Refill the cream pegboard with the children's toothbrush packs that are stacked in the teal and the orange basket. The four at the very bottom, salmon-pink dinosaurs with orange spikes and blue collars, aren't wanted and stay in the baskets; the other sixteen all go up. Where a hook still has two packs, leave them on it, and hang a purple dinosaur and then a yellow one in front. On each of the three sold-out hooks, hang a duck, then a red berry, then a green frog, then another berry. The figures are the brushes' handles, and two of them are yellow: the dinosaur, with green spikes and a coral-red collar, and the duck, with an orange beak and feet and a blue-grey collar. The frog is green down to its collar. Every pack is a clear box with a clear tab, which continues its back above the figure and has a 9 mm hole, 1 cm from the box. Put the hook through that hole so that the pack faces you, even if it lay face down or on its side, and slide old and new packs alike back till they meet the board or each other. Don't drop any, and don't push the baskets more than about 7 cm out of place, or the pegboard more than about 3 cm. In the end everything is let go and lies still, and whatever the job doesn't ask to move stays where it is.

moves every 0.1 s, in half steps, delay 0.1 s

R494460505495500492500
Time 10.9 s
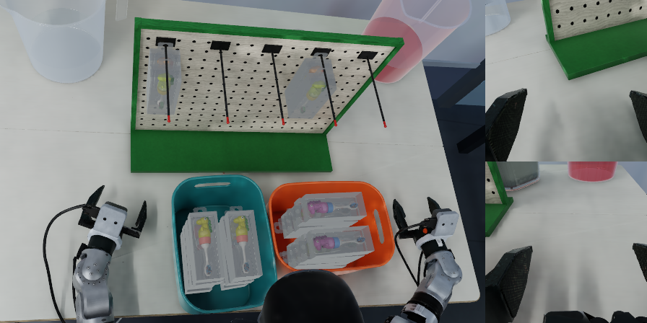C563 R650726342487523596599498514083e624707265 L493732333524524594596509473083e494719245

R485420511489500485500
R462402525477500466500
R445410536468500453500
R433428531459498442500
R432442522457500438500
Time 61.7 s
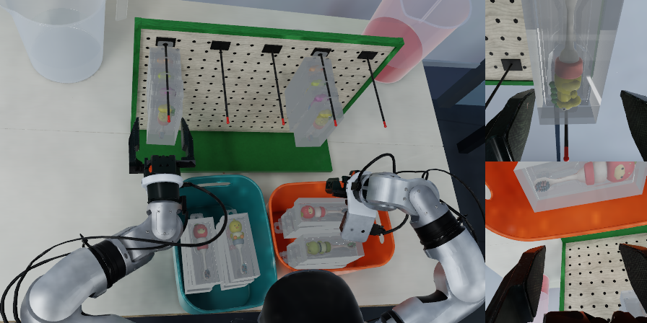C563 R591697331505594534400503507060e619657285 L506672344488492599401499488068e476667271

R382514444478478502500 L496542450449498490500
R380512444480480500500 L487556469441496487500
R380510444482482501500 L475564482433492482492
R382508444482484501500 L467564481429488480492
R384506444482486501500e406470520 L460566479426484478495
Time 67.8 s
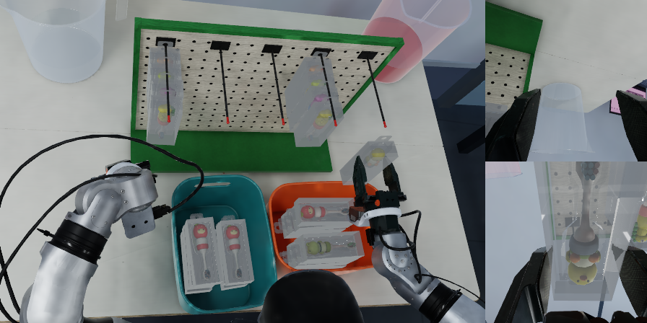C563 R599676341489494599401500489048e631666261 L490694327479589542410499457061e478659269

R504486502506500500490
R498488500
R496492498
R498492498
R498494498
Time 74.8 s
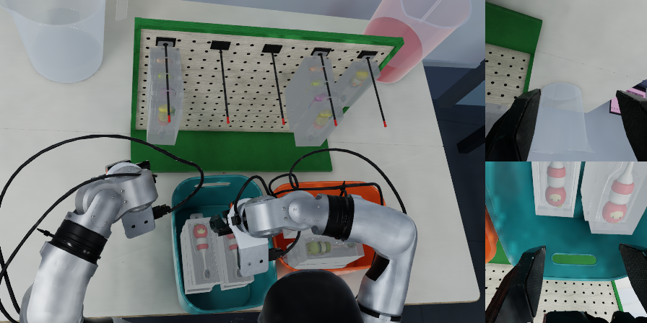C563 R537702311493598520403499474060e588653299 L490694327479589541410499457061e478659269

R465500483482512501500e464496493
R498494502494508501500e500490494
hold
R502504496
R500504496
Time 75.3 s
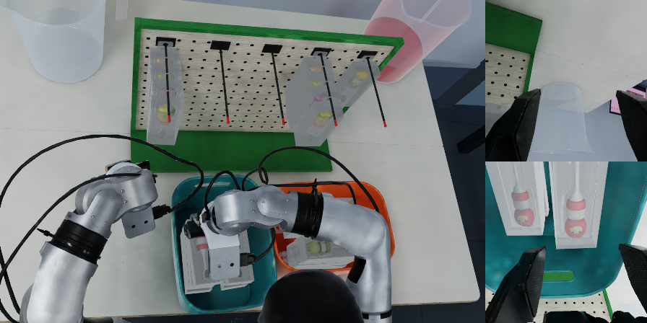C563 R530702308495599510402497481060e578654299 L490694327479589541410499457061e478659269

R500504498
R502502498
hold
hold
R502536500
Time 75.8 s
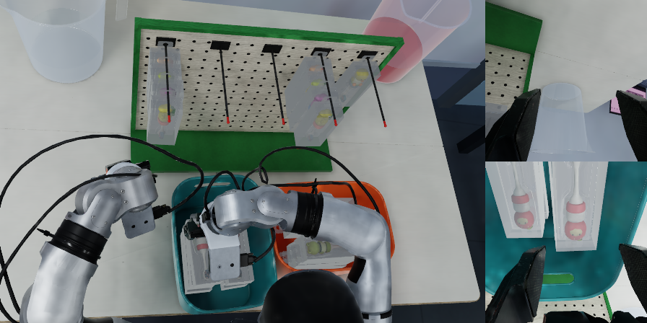C563 R530702308495599509402497481060e578654299 L490694327479589541410499457061e478659269

R502572500500502500500
R502584502
R502574504
R500552504
R500536504
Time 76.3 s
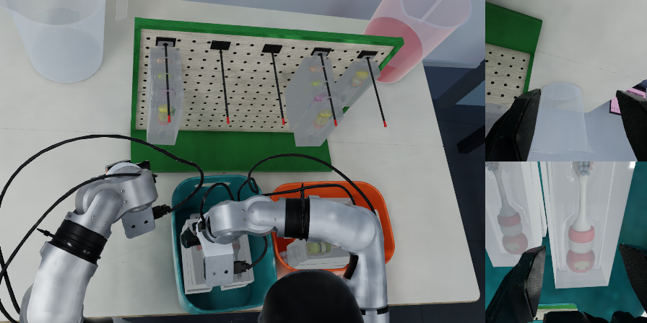C563 R530716307495600507402496482060e578659301 L490694327479589541410499457061e478659269

R500518502504500500460
R500508502504500500460
R500502502502498500460
R500502502502498500460
R500502502502498500460
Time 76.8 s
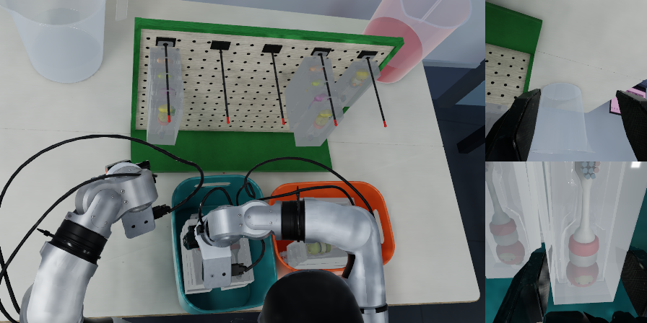C563 R530719307495600508402496482049e577661302 L490694327479589541410499457061e478659269

hold
hold
hold
hold
R502452500
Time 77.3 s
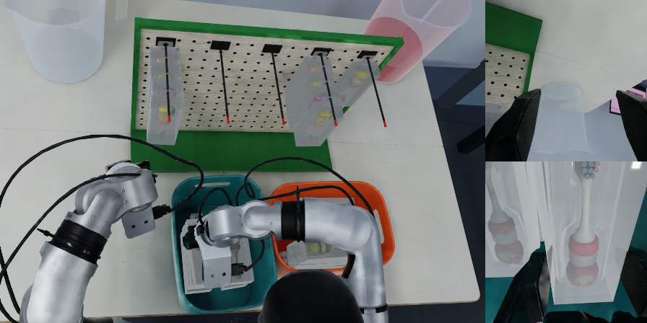C563 R530719307494599509402496481049e578660301 L490694327479589541410499457061e478659269

R502402500
R523374514511498511490
R546380526522492520490
R585398543540490525490
R595416544552482526490
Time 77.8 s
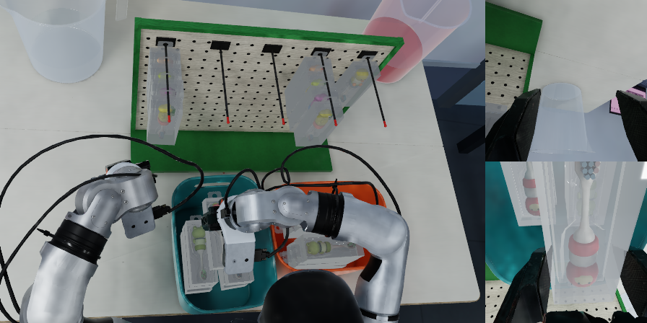C563 R537699313488597519402491482049e589653298 L490694327479589541410499457061e478659269

R606428551564486529490
R604438547572486526490
R603448545579492521490
R603458545581498517490
R597464540579504511490
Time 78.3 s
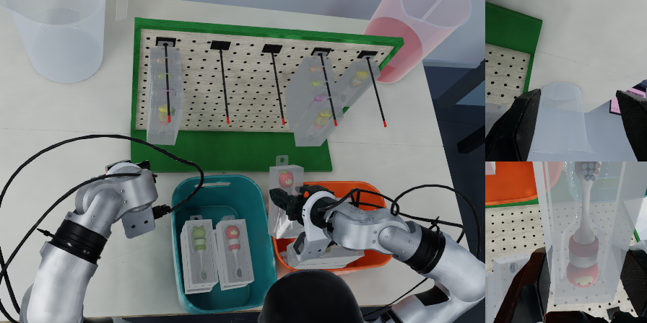C563 R563685325468572562406481473049e619655282 L490694327479589541410499457061e478659269

R593466538578508506490
R582466533574512502490
R580468531570514500490
R576464526568516498490
R578460525566518497490
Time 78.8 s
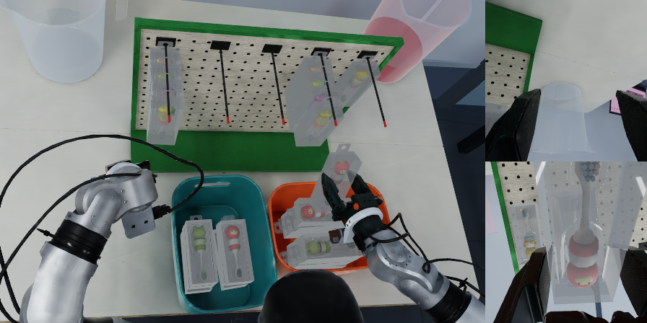C563 R586680333475528593403491477049e631665261 L490694327479589541410499457061e478659269

R570460522560516497490
R567462520554514498490
R544474530536510499490
R519486538520504500490
R502494528506502500490
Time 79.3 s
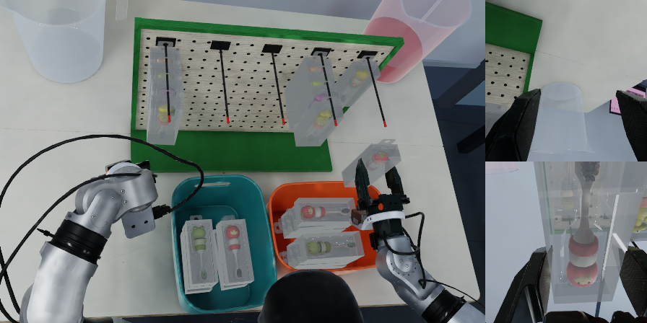C563 R599674339486493599401500486049e631666258 L490694327479589541410499457061e478659269

R507494513
R504494502
R502496502
R502494502
R500494502
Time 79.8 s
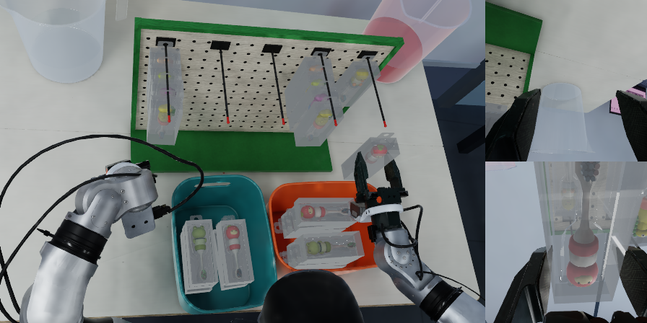C563 R599674342487492599401500487049e631666262 L490694327479589541410499457061e478659269

R500496500
R500498500
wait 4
R501502508
R503504514
R502502520
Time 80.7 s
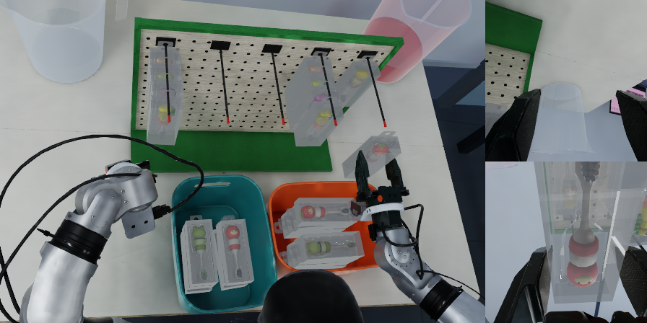C563 R599674343487491599401500487049e631666263 L490694327479589541410499457061e478659269

R502502522
R502504524
R502502524
R500500530
R499500536
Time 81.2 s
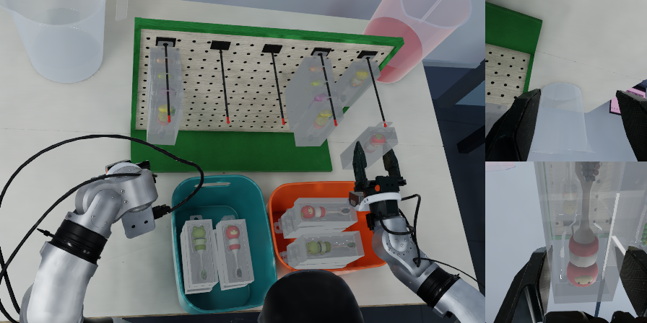C563 R599674348487492599401500487049e630666268 L490694327479589541410499457061e478659269

R499500556
R500498572
R499496582
R501496582
R503496585
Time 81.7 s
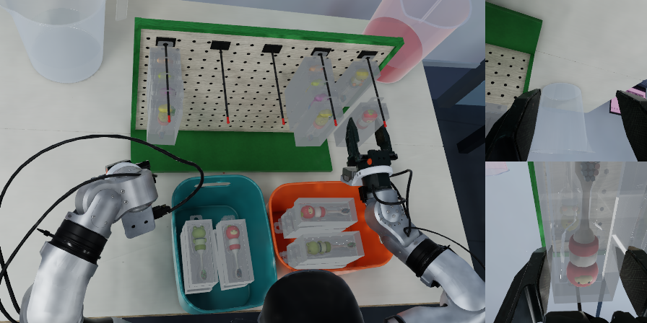C563 R597675361486492599401500486049e626666280 L490694327479589541410499457061e478659269

R505496585500504498490
R505496563
R507496539
R507496517
R507496509
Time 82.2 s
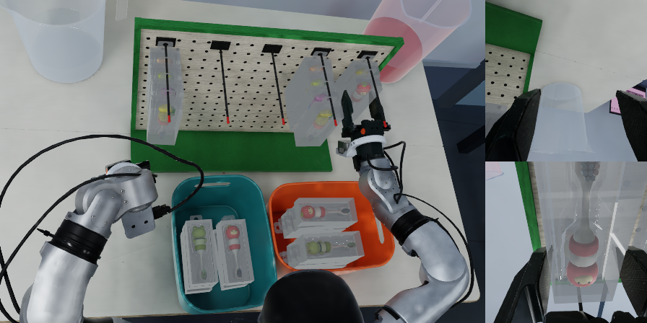C563 R596676375486492599401501486049e620668290 L490694327479589541410499457061e478659269

R506496504
R506496502
R506496502
R506496502
R506496502
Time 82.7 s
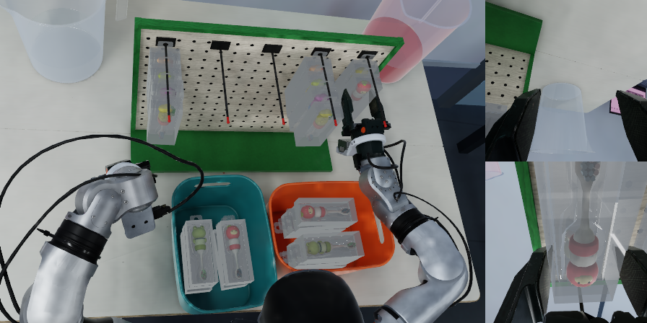C563 R596676375486492599401501486049e620668290 L490694327479589541410499457061e478659269

R504496502
R504496500
R504496500e504508498
R504496500
R504494500
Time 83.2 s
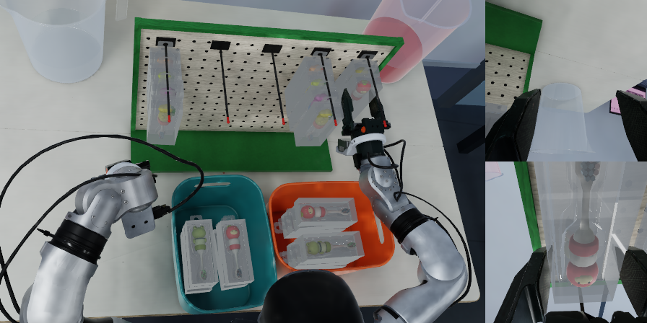C563 R596676375486492599401500486049e620668290 L490694327479589541410499457061e478659269

R504496500
R504496500
R504496500
R504496500502502498520
R504496500502502498520
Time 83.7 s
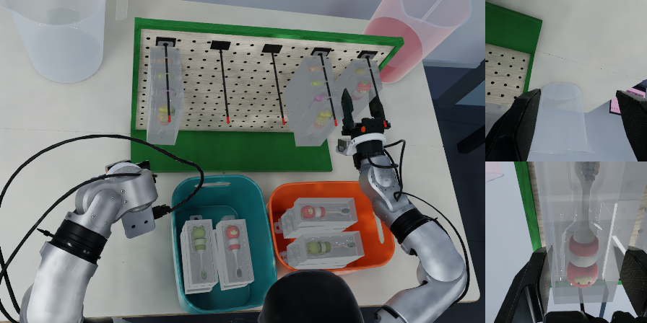C563 R596676375486493599401500486049e620669290 L490694327479589541410499457061e478659269

R504496500502500498517
R496498498
hold
hold
hold
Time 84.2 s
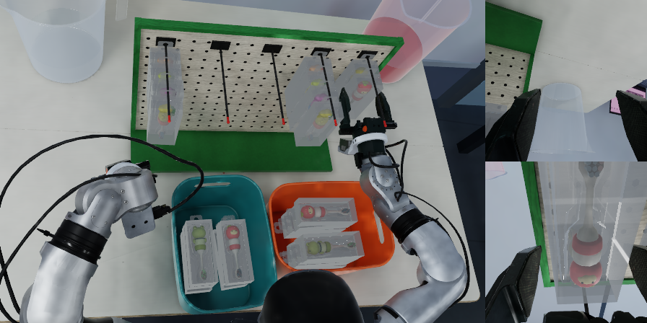C563 R597675376487492599401501487067e621669289 L490694327479589541410499457061e478659269

R501502466496500500500
R506506432490500499500
R509516412473502510500
R497534411458500523500
R489548421448504544500
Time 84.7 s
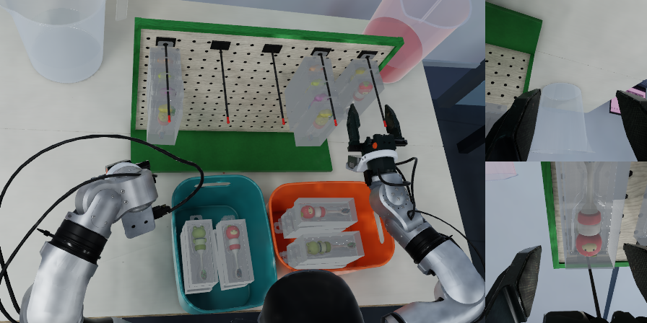C563 R601675365490499599401497490067e626666280 L490694327479589541410499457061e478659269

R490550427445510558500
R486550431445516564500
R486548431445520564500
R480550428443524561500
R480550428441526561500
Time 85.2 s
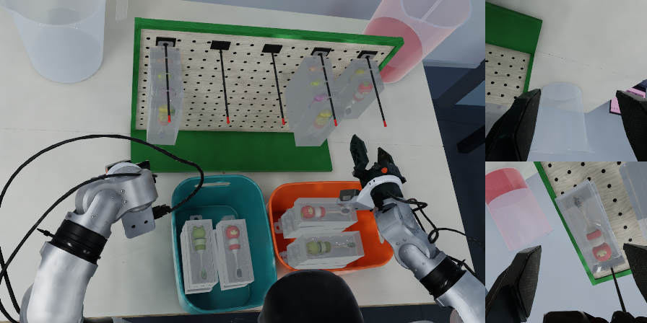C563 R601682349496532595411456511067e630664269 L490694327479589541410499457061e478659269

R478550426439530557500
R478550426437532555500
R476550424434532551492
R476550422432534549492
R475548420430534544495
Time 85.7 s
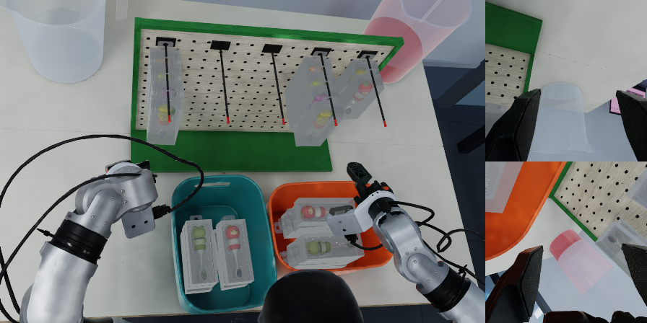C563 R597690334496567574442438553063e630663267 L490694327479589541410499457061e478659269

R475548418426534542500
R475546416425532538500
R473544415423532536500
R473540417421532532500
R473538417419532529500
